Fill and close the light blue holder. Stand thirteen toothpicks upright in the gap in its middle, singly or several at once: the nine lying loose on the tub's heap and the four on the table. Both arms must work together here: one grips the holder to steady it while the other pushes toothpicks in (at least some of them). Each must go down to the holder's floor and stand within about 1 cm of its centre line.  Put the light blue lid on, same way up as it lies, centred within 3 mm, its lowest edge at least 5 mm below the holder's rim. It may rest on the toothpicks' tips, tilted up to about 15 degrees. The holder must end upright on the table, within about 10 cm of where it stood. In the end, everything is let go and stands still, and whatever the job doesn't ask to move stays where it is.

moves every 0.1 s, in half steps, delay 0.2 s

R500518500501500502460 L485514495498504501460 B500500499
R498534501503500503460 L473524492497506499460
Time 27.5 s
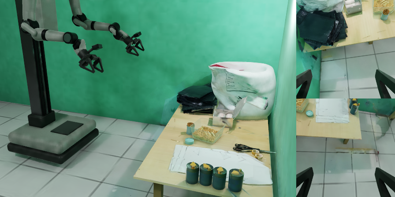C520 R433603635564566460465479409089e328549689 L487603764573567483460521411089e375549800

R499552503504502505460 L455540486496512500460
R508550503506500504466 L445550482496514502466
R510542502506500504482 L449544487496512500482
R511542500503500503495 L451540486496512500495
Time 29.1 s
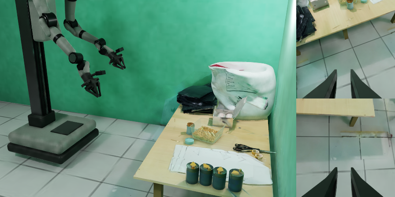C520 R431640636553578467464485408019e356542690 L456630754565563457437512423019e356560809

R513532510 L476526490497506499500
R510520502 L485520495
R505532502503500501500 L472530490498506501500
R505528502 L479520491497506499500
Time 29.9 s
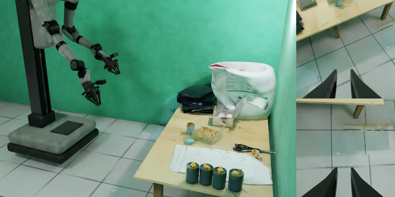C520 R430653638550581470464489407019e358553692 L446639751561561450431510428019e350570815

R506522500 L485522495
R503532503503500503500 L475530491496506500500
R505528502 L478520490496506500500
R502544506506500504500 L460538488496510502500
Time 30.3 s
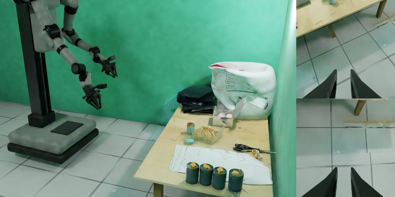C520 R431658637548583471463489408019e358558691 L443643750560560446429509431019e348576818

R505534502504500505500 L473528492498508501500
R503544503503500503500 L462540488496508502500
R508532499503500503500 L476528490498506501500
R504522500 L482522494
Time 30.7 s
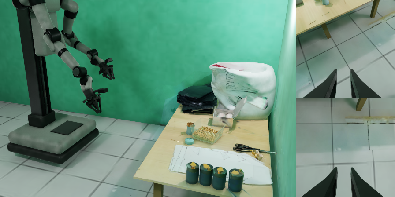C520 R431664638546584473463490407019e359564691 L437647748557559442425508434019e345581821

R502532504 L475530491498508501500
R505528502503500503500 L477524492498506501500
R500546506506500504500 L462538488496508502500
R505534502 L475528491496506502500
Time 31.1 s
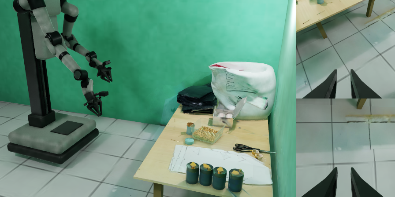C520 R431669638545586474463491408019e360569691 L433651746554558440423507437019e344586823

R502546506505500502500 L461542490496510502500
R502536504504500505500 L476524490497508499500
R503526503 L484520494
R503532503503500501500 L474530489498506501500
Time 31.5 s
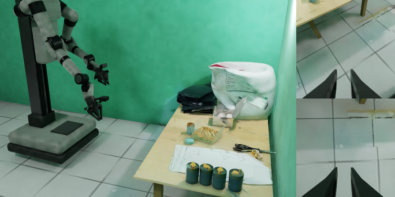C520 R430677639542588476463493407019e360576690 L427656745551557436420505441019e341592826

R509526501503500501500 L475526493498506501500
R502542506505500502500 L460540488496510502500
R505532502503500503500 L475528493497506499500
R502544504506500504500 L465538489496508502500
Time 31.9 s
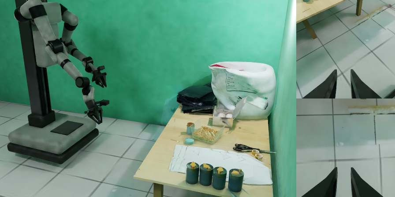C520 R431682639541588477463494407019e361581690 L423660743549556433418504443019e340596828

R506534500504500505500 L475524491498506501500e508530525
R505526502 L485520495e516518522
R505530502502500499500 L475530493497508499500
R509524501503500501500 L480526493497506499500
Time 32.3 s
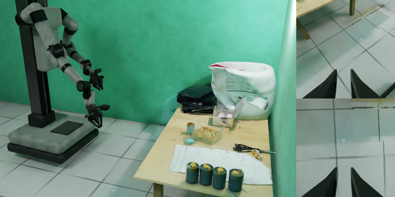C520 R430688639538590480462495407019e361587690 L417664741546555430416502447019e339601831

R503540503 L468536492497508499500
R509532501503500503500 L475528493498506501500e517528525
R502546506505500502500 L463540489498510501500e522530527
R507532501505500502500 L480526493499508498500
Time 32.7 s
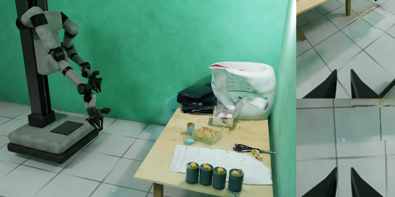C520 R430694639537591480462496408019e362592690 L412669740542554427413501450019e340605834

R504522500e501532502 L495516498
R504530498503502503500e499540503 L482522492497504497500
R505542502504502505500 L468534492497508499500e526526521
R500554504505500507500 L463540489497508499500e535532527
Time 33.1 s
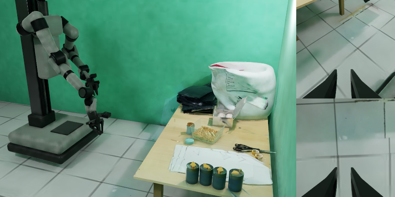C520 R431698639536591482462497408019e363598689 L408673738540553425411501454019e343609838

R496550500505502507500 L475534493497508499500
R499538498502500506500 L493520494497506497500
R505524496502500504500 L491520495
R503520497 L490518496499504498500e526514511
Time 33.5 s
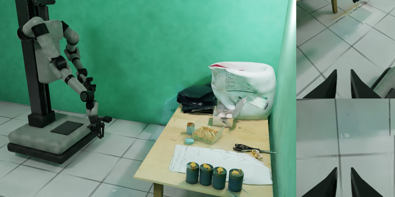C520 R431706641533593485461499408019e364605690 L401679737535552422409499459019e347613841

R502518499 L490514496e531508511
R500518500503500501500 L492514497497504499500
R498516501 L500514500
R500518500 L494516500
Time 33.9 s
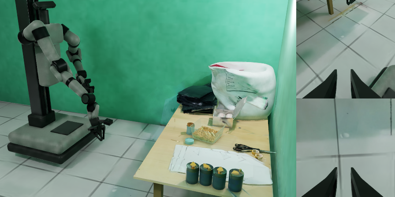C520 R431709641532593485461499408019e364609689 L398681735533550420408499461019e350616843

R500514500503500503500 L493512499499502498500e518510506
R500510500 L496510500e518506506
R505502496 L502504499
L512498502
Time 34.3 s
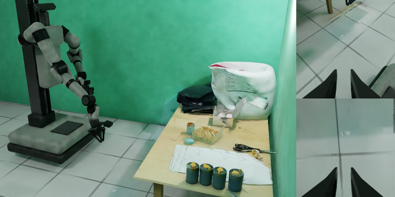C520 R431711641531594487461500408019e364611689 L395683735532551420407499463019e351617843

L509498501
L509498501
L509498501
L507498501
hold
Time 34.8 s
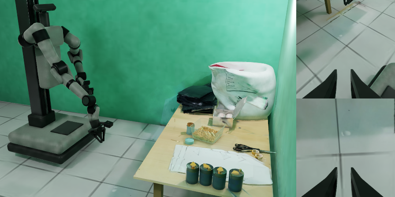C520 R431711641531594487461500408019e365612689 L396683735532550420407499463019e352617844

hold
R499502492499500498500e497504497
R496500469496500495500e489508489
R487496438489500489500e477514481
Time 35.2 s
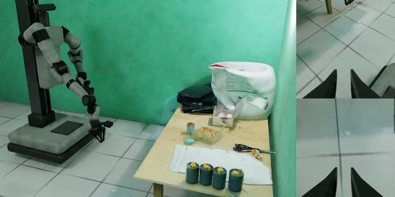C520 R431711641531594487461500408019e364612688 L397683735532550420407499462019e352617844

R481490402483498485500e464522472
R466488387480496482500e450526464
R462480377476492480500e438528456
R455470378476486478500e428526452 L500504500
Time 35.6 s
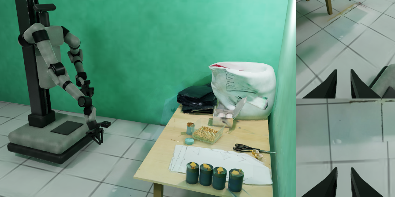C520 R430707624542588479463495407019e358614683 L397683735532550420407500462019e352617844

R457456386474478478500e416524449
R456446401474472478500e407518448
R455444430474464480500e400510448
R457448464478456483500e396500448
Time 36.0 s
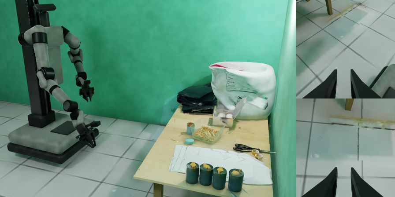C520 R424697602560575472475484404019e343617673 L397683735532550419407500462019e352617844

R454456498483452485500e397490452
R450466530489448489500e399478456
R443476561495444493500e402468458
R434488586502444495500e410458462
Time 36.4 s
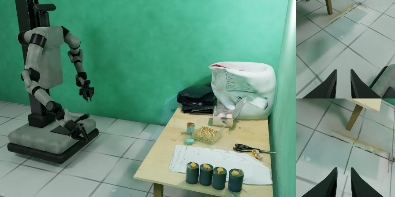C520 R417685603577563492511474404019e322614663 L397683735532550420407500462019e352617844

R421494602507446497500e419450467
R410500611513450501500e427446470
R406500611517456504500e438442476
R404496607519460503500e450442480
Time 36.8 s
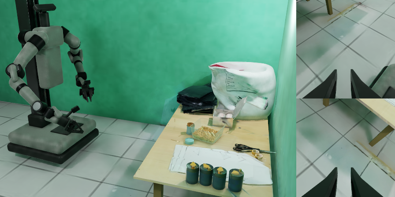C520 R403682625576559526545480413019e307604656 L397683735533550420407500462019e352617844

R406492602520466502500e460444482
R409490588521472504500e470448486
R421488574519478505500e478454490
R437488557516484502500e485462491
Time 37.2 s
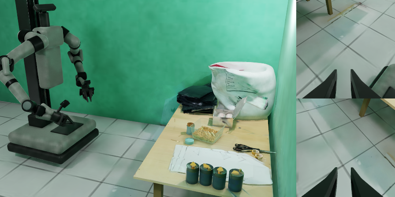C520 R388680643567555549563492423019e300595653 L397683735533550420407500462019e352617844

R453488543512488502500e491472495
R470494526507494501500e494484496
R490494513e497494499
R496498506
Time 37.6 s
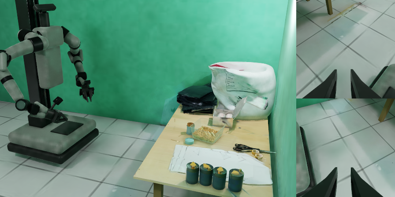C520 R378678651562552559569500428019e298589651 L397683735533550420407500462019e352617844

R499500507
R497502508
R499502507
R498500505
R500500504
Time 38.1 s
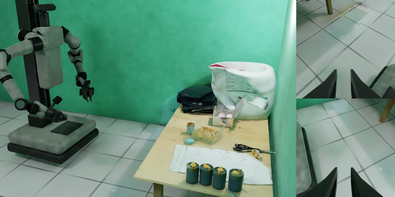C520 R378678652561552559569500428019e298588651 L397683735533550420407500462019e352617844

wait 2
B505501500
B510501500
B514502500
B518503500
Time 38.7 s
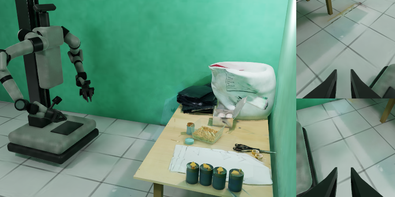C520 R378678652561552559569500428019e298588651 L397683735533550420407500462019e353617843

B519503501
B519504501
B519504501
B519504500
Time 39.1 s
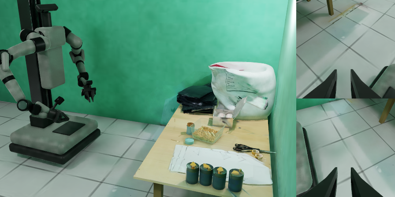C520 R382678651561552559570500428019e302588650 L402683734533550420407500462019e357617842

B519503500
B519503501
B519503501
B519504501
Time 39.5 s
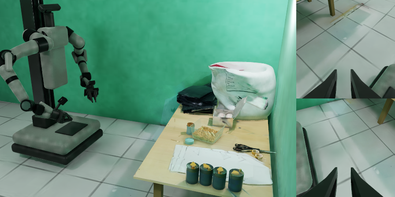C520 R388678649561552560570500428019e308588648 L407683732533550420407500462019e362617841

B519504501
B519504501
B519504501
B519504501
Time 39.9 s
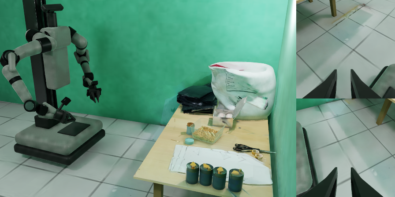C520 R392678648561552560570500428019e312588647 L412683732533550420407500462019e367617840

B519504501
B519503501
B519503501
B519503501
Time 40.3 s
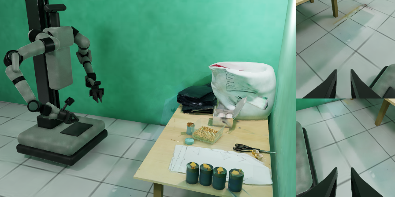C520 R397678647561552560570500428019e318588646 L417683730533550420408500462019e371617839

B519504501
B519504501
B519504500
B519504500
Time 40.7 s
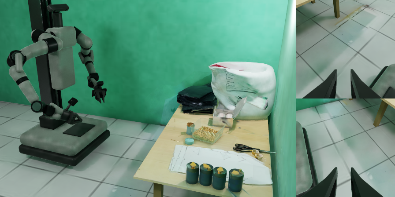C520 R402678646561552560570500429019e323588645 L422683729533550420408500462019e376617837

B519504501
B519504501
B519503501
B519503501
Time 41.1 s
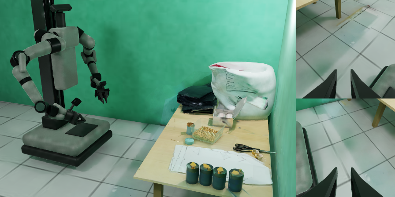C520 R408678645561552560570500429019e328588643 L427683728533550420408500462019e382617836

B519503501
B519504501
B519504501
B519504501
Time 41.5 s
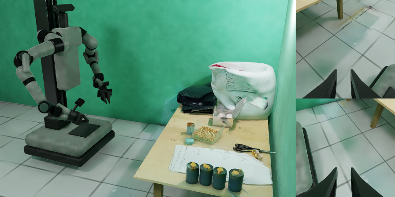C520 R413678644561552560570500429019e333588642 L432683727533550420408500461019e386617835

B520504501
B520503501
B520503501
B519503501
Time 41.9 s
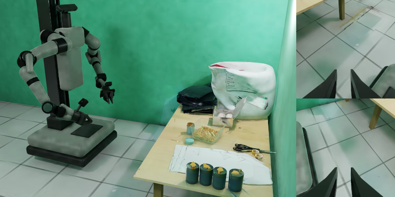C520 R418678643561552560570500429019e338588641 L437683726533550420408500461019e391617834

B519504501
B519504501
B519504501
B519504501
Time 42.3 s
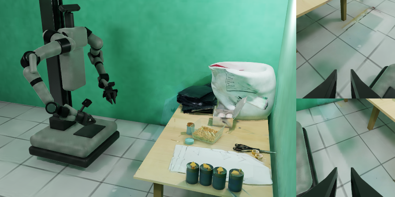C520 R423678641561552560570500429019e343588640 L442683725534550420408500461019e395617833

B519504500
B519504500
B519504501
B519503501
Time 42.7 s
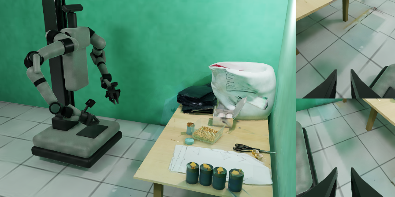C520 R428678640561552560570500429019e348588638 L447683724534550420408500461019e400617831

B519503501
B519503501
B519504501
B519504501
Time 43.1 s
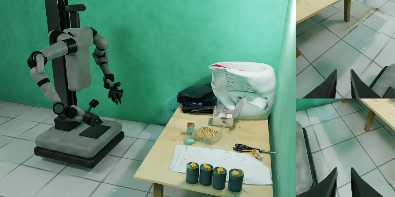C520 R433678639561552560571500429019e353588637 L452683723534550420408500461019e405617830

B519504501
B519504501
B519503501
B519503501
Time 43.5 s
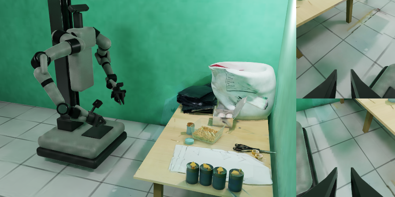C520 R439678638560552560571500429019e359588636 L457683721534550420408500461019e410617829

B519503501
B519504501
B520504501
B520504500
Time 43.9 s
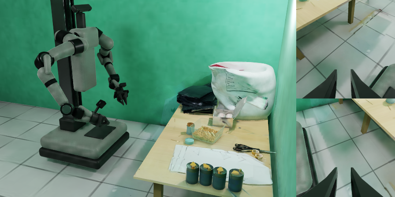C520 R443678637560552561571500429019e363588635 L461683720534550420408500461019e415617828

B520504501
B519504501
B519504501
B519503501
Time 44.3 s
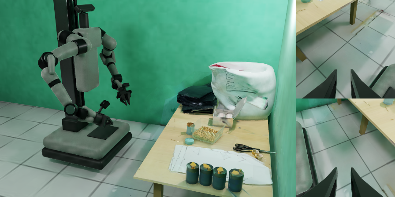C520 R449678636560552561571500429019e369588634 L467683719534550420408500460019e420617827

B519503500
B519503500
B519504501
B519504501
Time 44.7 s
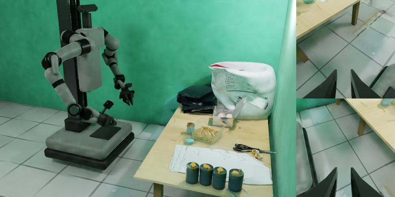C520 R454678635560552561571500430019e374588632 L472683718534550420408500460019e425617826

B519504501
B519504501
B519504501
B519503501
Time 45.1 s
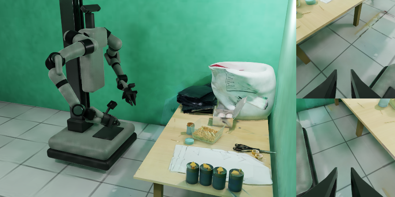C520 R459678634560552561571500430019e379588631 L476683717534550420408500460019e429617825

B519503501
B519503501
B519504501
B519504501
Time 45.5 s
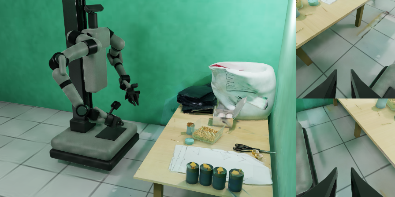C520 R464678632560552561571500430019e384588630 L482683716534550420408500460019e434617823

B519504500
B519504501
B519504501
B519503501
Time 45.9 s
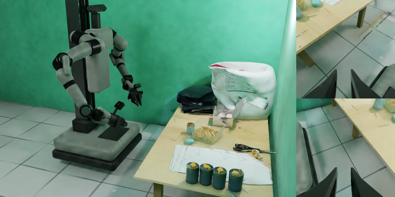C520 R469678632560552561571500430019e389588629 L486683715535550420408500460019e439617822

B519503501
B519503501
B519504500
B519504501
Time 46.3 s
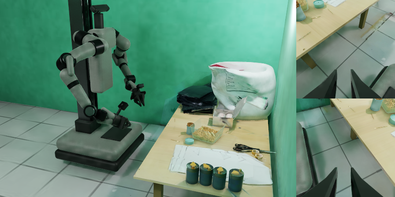C520 R475678630560552561571500430019e395588627 L492683714535550421408500460019e444617821

B520504501
B520504501
B520503501
B519503501
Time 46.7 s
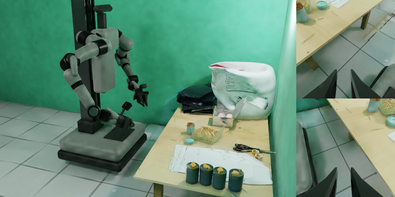C520 R480678629560552561572500430019e400588626 L497683713535550421409500460019e449617820

B519503500
B519504500
B519504501
B519504501
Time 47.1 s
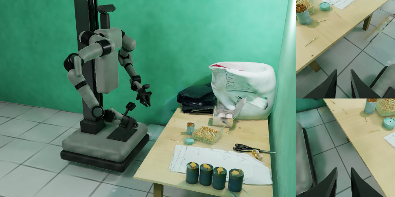C520 R484678628560552561572500430019e404588625 L501683712535550421409500460019e453617819

B519504501
B519504501
B519504501
B519503501
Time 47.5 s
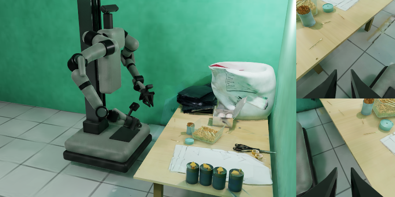C520 R489678627560552561572500430019e409588624 L506683711535550421409500459019e458617818

B519503501
B519503501
B519504501
B519504501
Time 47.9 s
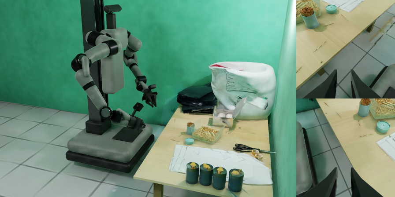C520 R495678626559552561572500430019e415588623 L512683710535550421409500459019e463617817

B519504501
B519504500
B519503500
B519503501
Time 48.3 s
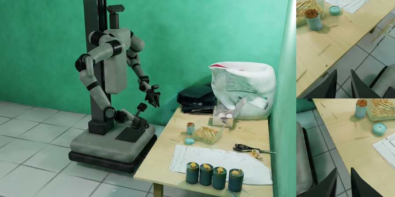C520 R500678625559552562572500431019e420588622 L517683709535550421409500459019e468617816

B520503501
B520504501
B520504501
B519504501
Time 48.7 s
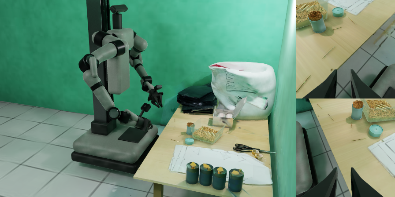C520 R505678624559552562572500431019e425588621 L521683708535550421409500459019e472617815

B519504501
B519504501
B519503501
B519503501
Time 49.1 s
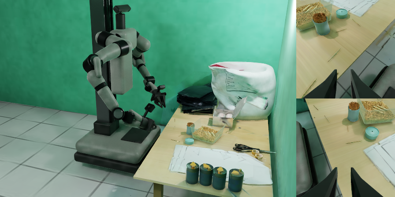C520 R510678623559552562572500431019e431588619 L527683707536550421409500459019e478617814

B519503501
B519504501
B519504501
B519504500
